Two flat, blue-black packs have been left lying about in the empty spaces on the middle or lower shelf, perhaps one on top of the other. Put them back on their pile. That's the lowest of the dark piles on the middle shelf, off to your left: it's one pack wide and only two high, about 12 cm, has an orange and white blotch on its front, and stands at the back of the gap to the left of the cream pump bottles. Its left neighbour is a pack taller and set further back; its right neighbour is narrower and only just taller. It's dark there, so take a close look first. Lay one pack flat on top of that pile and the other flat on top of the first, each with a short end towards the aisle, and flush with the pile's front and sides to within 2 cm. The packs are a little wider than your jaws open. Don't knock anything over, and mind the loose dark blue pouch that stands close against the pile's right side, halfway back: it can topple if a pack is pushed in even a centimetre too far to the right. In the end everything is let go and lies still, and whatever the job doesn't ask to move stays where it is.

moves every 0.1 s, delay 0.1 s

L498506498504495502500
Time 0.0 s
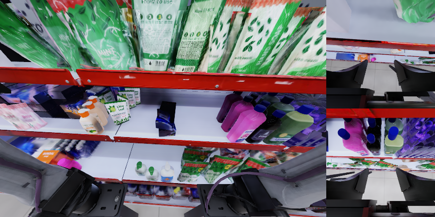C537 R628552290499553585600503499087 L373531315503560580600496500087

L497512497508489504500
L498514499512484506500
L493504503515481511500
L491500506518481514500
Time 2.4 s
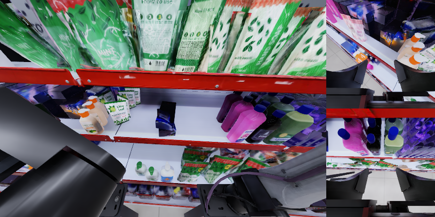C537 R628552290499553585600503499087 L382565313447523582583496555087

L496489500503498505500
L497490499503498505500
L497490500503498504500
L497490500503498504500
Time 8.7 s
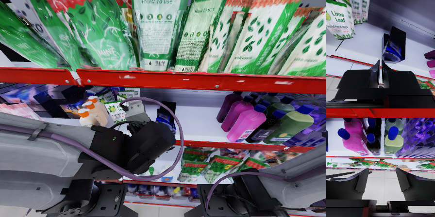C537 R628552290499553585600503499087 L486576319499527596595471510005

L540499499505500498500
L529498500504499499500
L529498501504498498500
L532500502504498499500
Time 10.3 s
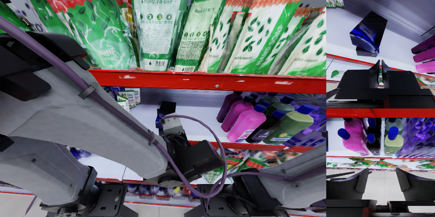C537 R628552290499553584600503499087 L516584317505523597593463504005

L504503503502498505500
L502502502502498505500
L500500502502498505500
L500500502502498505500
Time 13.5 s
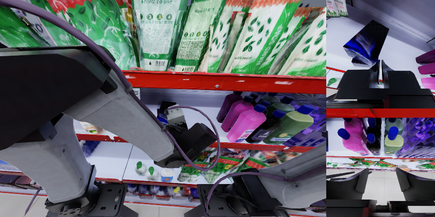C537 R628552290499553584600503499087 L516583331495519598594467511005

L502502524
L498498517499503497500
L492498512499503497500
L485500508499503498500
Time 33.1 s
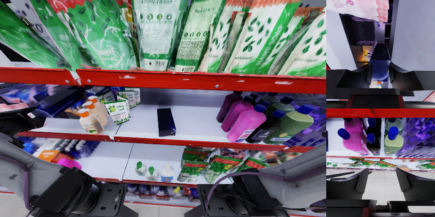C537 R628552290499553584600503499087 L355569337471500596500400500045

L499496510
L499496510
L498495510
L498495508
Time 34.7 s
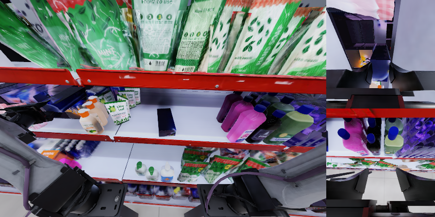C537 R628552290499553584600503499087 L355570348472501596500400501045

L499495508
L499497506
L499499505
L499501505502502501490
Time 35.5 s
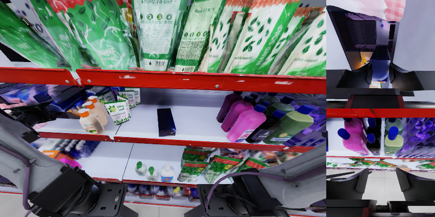C537 R628552290499553584600503499087 L355572351472502596499400501045

L501494502503502503490
L502494502503502502490
L502494502503502502490
L502494502503502502490
L502494502503502502490
L502494502503502502490
L502494502502502502490
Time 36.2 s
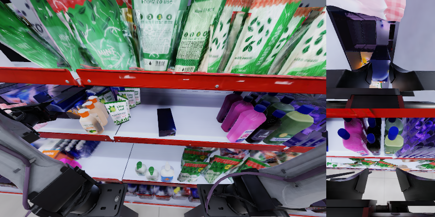C537 R628552290499553584600503499087 L355572351472501596499400501045

L501495501502502502490
L501495500
L501495500
L501496500
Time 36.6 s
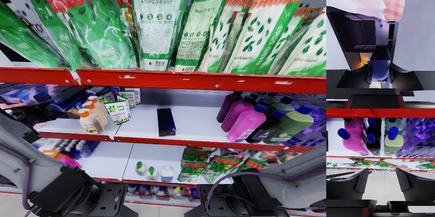C537 R628552290499553584600503499087 L355572352472500596500400500045

L501496500
L501496500
L501496500
L501496500
L502496500
L502496500
L502497500
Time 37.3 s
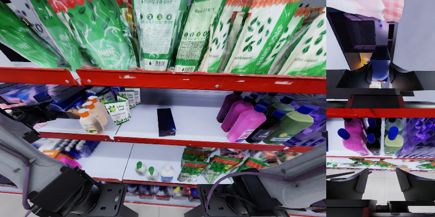C537 R628552290499553584600503499087 L355572352473499596501400500045

L501497499
L501497500
L501499499500500500540
L501501499500500499540
L501503499500500499539
L502510499498500497506
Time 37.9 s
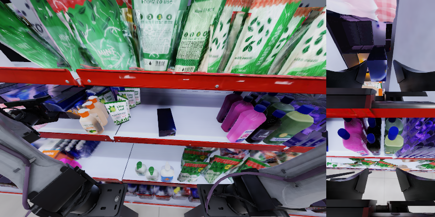C537 R628552290499553584600503499087 L354569352473496596503400497083

L503516499496500496500
L502519499495500495500
L502519495495500495500
L502520492495500494500
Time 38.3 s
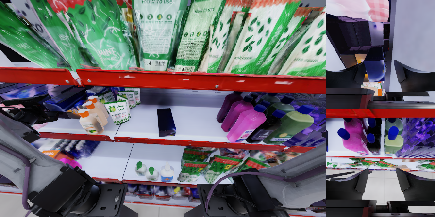C537 R628552290499553584600503499087 L354568352473495596505400496086

L502519484495504493500
L503520478494508492500
L503519472494509492493
L504519473494509491493
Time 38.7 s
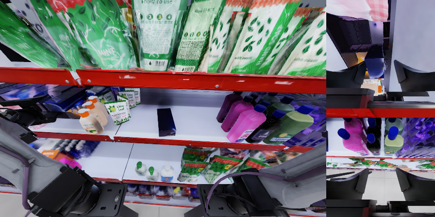C537 R628552290499553584600503499087 L354568349477495597505400496086

L509520481494507490468
L512520487495506490473
L514519491495503491460
L514518492496502492461
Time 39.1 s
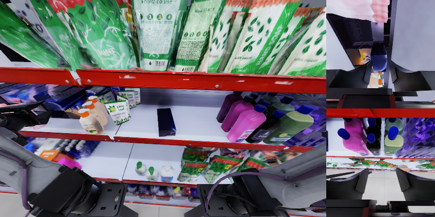C537 R628552290499553584600503499087 L355569344483496598504400497050

L515519494496502492464
L514517496496503493484
L514517498496504494500
L515518500496505494500
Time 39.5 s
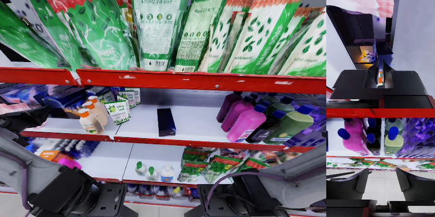C537 R628552290499553584600503499087 L357570344485497599502400498010

L514518503496504494500
L513518507496503494500
L512518512496503494500
L511518515496502494500
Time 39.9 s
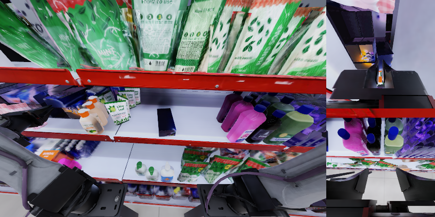C537 R628552290499553584600503499087 L358570345487497599502400498010

L507517516496500494500
L504515517496499495500
L502515517496498495500
L501515517496498494500
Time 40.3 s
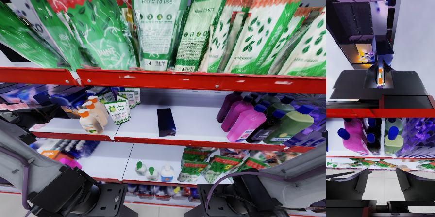C537 R628552290499553584600503499087 L361570350490497600502400497010

L500516515496498494500
L499517514495498494500
L499517513495498493500
L500517512495498493500
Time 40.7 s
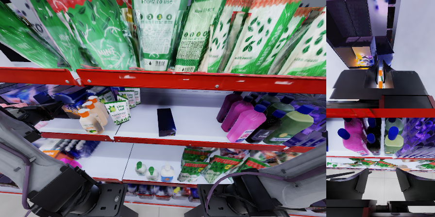C537 R628552290499553584600503499087 L362570355491496600503400497010

L500518509495498493500
L500517508495498493500
L500516498495498493500
L500515488495498494500
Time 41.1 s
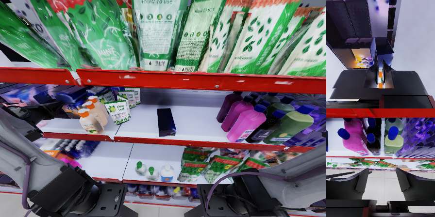C537 R628552290499553584600503499087 L361571356490497599502400497010

L499513476495500494513
L499512468495501494513
L500510464496502494509
L505510473496502494500
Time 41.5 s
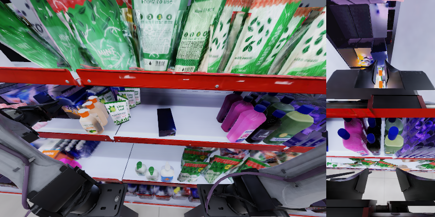C537 R628552290499553584600503499087 L359571351490497599502400497022

L510508479496504495524
L511506481496504495524
L510505480497504495515
L508505480497503495500
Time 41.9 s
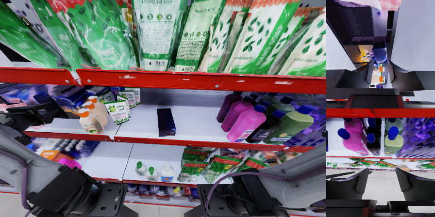C537 R628552290499553584600503499087 L358571346492497600502400497046

L508506482497502494500
L509506484497502494500
L509505485497502494500
L508505484497502494500
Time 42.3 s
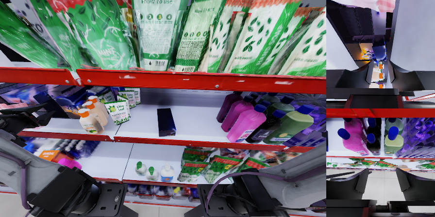C537 R628552290499553584600503499087 L358570342494497600502400497046

L508505486497502494500
L508505489497501494500
L508505492497501494500
L508505494497500494500
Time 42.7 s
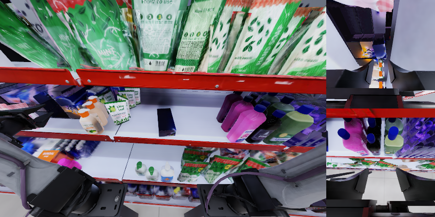C537 R628552290499553584600503499087 L358570340496497600503400497046

L507505494497500494500
L507505494497499494500
L507506494497499494500
L507506494497499494500
L507507494497499494500
L507507494497499494500
L507507494497499494500
L507507494497499494500
L507507494497499494500
L504506495497499494500
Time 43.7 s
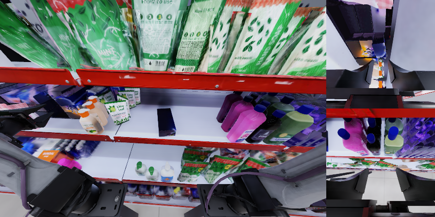C537 R628552290499553584600503499087 L359570340496497600502400497046

L501506496497500495500
L500507498498500496500
L501508498498500496500
L501507499498500497500
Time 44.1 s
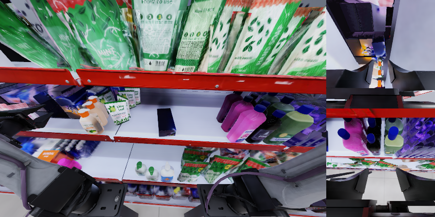C537 R628552290499553584600503499087 L360570339496498600500400498046

L501507499498500497500
L501507499498500497500
L501507499498500497500
L501507499498500497500
L501506499498500497500
L501504499
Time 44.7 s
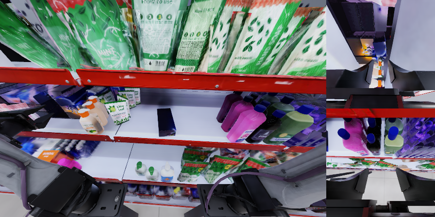C537 R628552290499553584600503499087 L360571339495499600499400499046

hold
hold
hold
hold
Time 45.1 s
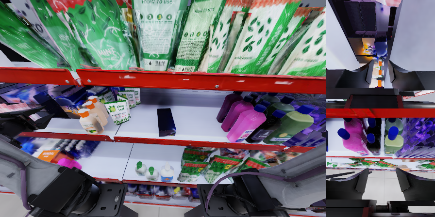C537 R628552290499553584600503499087 L360572339495500600497400500046

L513498508500498500482
L525497516501495501482
L524497516501495501488
L525494522501493503481
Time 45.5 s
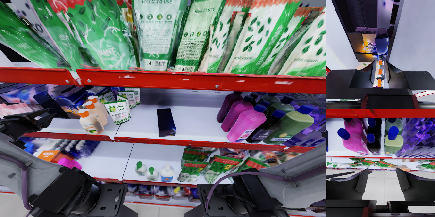C537 R628552290499553584600503499087 L366573339495502600494400501029

L523491523502490504482
L519491519502490504488
L515490526503491505500
L509491530503490505500
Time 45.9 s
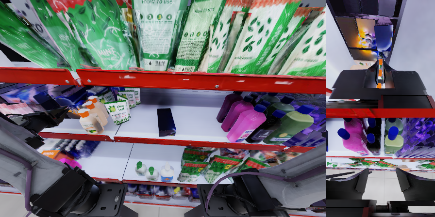C537 R628552290499553584600503499087 L376572345491503600494400503011

L506492533503490504500
L505491533503492504500
L495490524503492504500
L488490518503493504500
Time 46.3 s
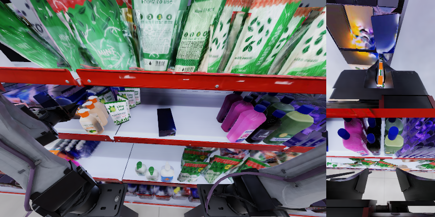C537 R628552290499553584600503499087 L381573355487504599495400503010

L482491514503494503500
L480492513503496503500
L480496512502497502500
L480501511
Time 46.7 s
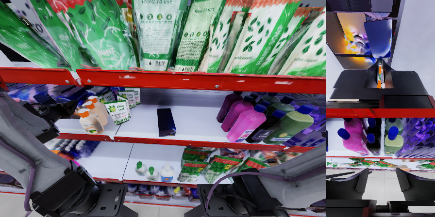C537 R628552290499553584600503499087 L379570357484501599498400501010

L482506510
L485508509
L490508503
L494507497500499499500
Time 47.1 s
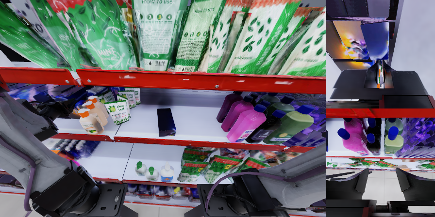C537 R628552290499553584600503499087 L376569359484501599499400501010

L494506488501500499500
L496507479501502499500
L491507470501504500514
L488503468501507501514
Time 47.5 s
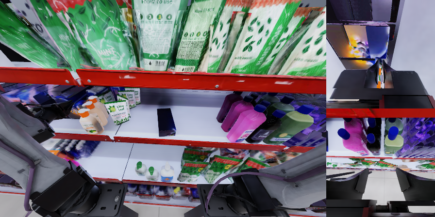C537 R628552290499553584600503499087 L374571354483502598497400502012

L489501473502509502509
L490501479502510502523
L491502486502510502523
L490503489501508501515
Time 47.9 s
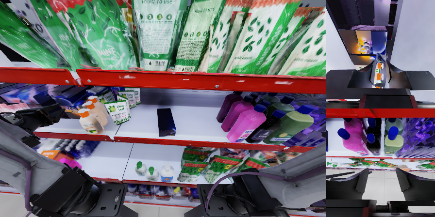C537 R628552290499553584600503499087 L369570344486501599497400501038

L491505490501507500500
L492505493501506500500
L492507495500505499500
L492507496500504499500
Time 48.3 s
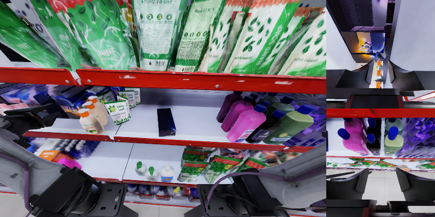C537 R628552290499553584600503499087 L367569340491500600499400500046

L491507496500504499500
L490508496500503498500
L490509496500503498500
L492509498500502497500
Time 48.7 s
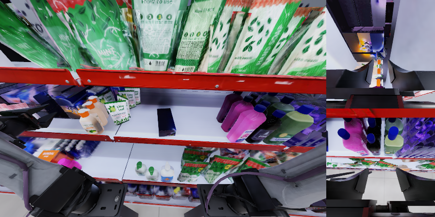C537 R628552290499553584600503499087 L365569338494499600500400499046

L494509501500502497500
L495508502500502497500
L495508503500501497500
L494508503
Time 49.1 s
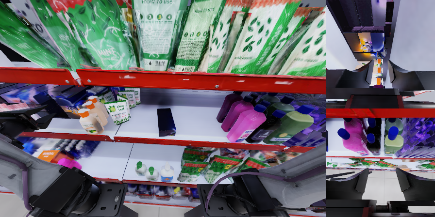C537 R628552290499553584600503499087 L365569337495499600500400499046

L493508503
L494508503
L494508503
L494508503
L493508503
L494508503
L495506502
L496504502
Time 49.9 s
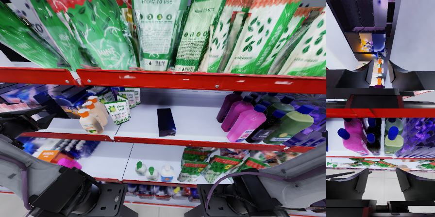C537 R628552290499553584600503499087 L364570337495500600499400500046

L496504502
L496504502
L496504502
L496504502
L497503501
hold
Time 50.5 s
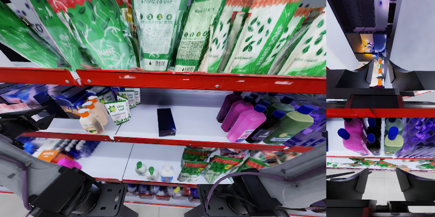C537 R628552290499553584600503499087 L364571337495500600498400500046

hold
hold
hold
L520487495499502505500
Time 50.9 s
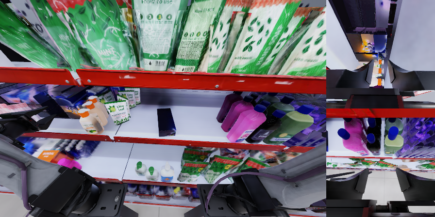C537 R628552290499553584600503499087 L363571337495500600497400500046

L540476489497504509500
L551469486497505511500
L551465486497505513500
L546475488497504511500
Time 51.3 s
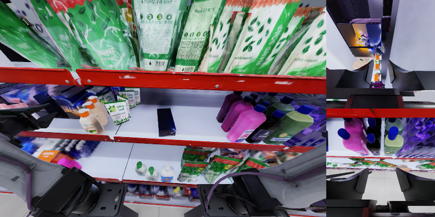C537 R628552290499553584600503499087 L373564335498500600504400501046

L535491491496503505500
L536496490496503504500
L540496489497503505500
L548493487497504507500
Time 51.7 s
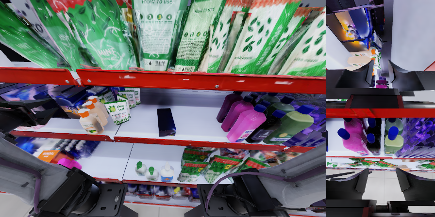C537 R628552290499553584600503499087 L382557332501502600513401502046

L539493490498504507500
L539497491497504507500
L543505491497503505500
L551507489496503505500
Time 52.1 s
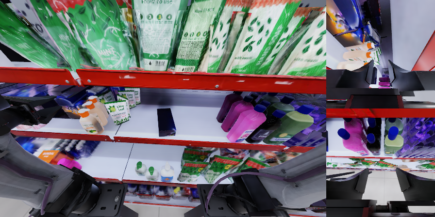C537 R628552290499553584600503499087 L393552328503502600522402502046

L539506492497503504500
L539509495496502505500
L542515497495501504500
L546517497495501505500
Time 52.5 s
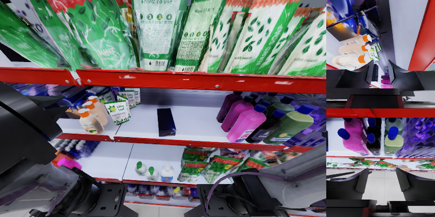C537 R628552290499553584600503499087 L405550326505504600529404502046

L545518499493499507500
L541523501491496507500
L534527501490495505500
L532531499489493506500
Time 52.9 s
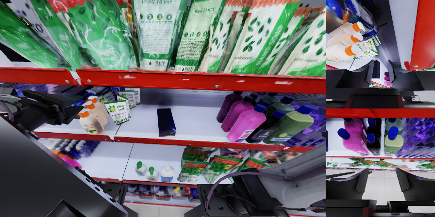C537 R628552290499553584600503499087 L421549326509506599540409502046

L531534498488491508500
L528536498488492507500
L526534496488492511500
L522535496488491512500
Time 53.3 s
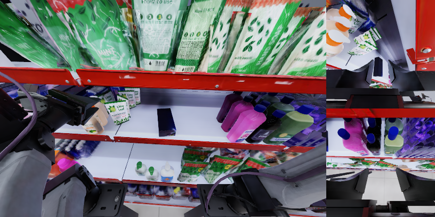C537 R628552290499553584600503499087 L435551326509511599550414505046

L523534495489491514500
L516532494490490515500
L506531496491487515500
L501528497492486515500
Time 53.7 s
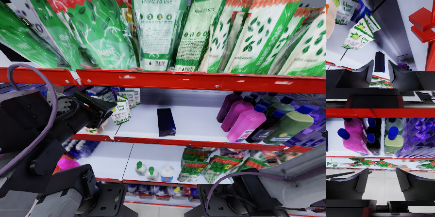C537 R628552290499553584600503499087 L450556325513517598560420506046

L500523499495486515500
L500518500497486515500
L503517501498486515500
L507519503498486514500
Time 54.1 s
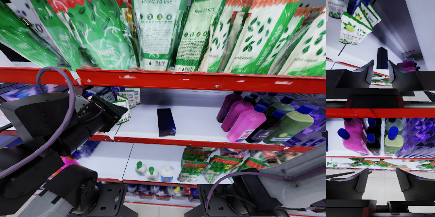C537 R628552290499553584600503499087 L459560323513523596569428508046

L511518504499487514514
L514514505502488512514
L515510505504490509509
L518509506506492508515
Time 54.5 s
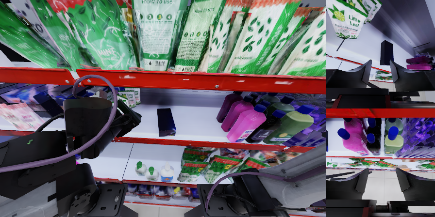C537 R628552290499553584600503499087 L470568322510532594581442511059

L521509507507494508514
L520507506507496507509
L522508509507497507514
L523507512507498507514
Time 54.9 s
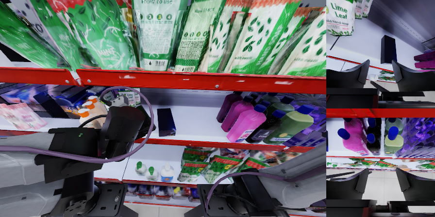C537 R628552290499553584600503499087 L480574323507534594588454510076

L520504512507499506509
L522503516506500509500
L525497521507501508500
L525496522506501508500
